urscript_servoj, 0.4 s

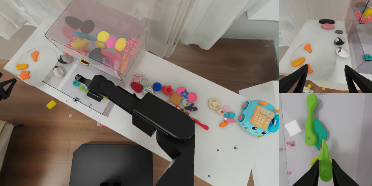R joints -66 16 88 -70 -67 8 63, 503 8 50, 12 24 -96, 91 -42 1, 22. L joints 17 -34 9 87 41 -29 -50, 522 373 163, 83 -31 -46, -35 -94 0, 68. Camera 339 -188 686, 24 0 -97, 2 -100 1
servoj([-1.1495, 0.2737, 1.5428, -1.2290, -1.1752, 0.1391, 1.0911]) # right
rq_move(198) # right
servoj([0.2990, -0.5851, 0.1578, 1.5150, 0.7217, -0.4989, -0.8648]) # left
rq_move(81) # left

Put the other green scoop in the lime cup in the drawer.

servoj([-1.1311, 0.2773, 1.5242, -1.2194, -1.1590, 0.1431, 1.0955]) # right
rq_move(209) # right
rq_move(78) # left
